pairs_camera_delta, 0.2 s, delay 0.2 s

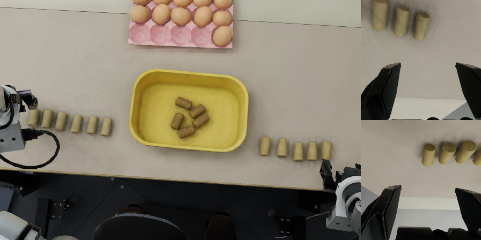R 313 88 815, 9 -39 91, -99 -15 4, 60. L -326 -29 841, -9 1 100, -99 14 -10, 59. Camera 904, 0 -25 -97

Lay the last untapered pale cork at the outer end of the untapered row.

R: position x=+0 y=+0 z=+0 rotation rx=-0.1 ry=+0.0 rz=+0.0 | L: position x=+3 y=+2 z=+2 rotation rx=-0.7 ry=+0.4 rz=+0.8 grip=+1
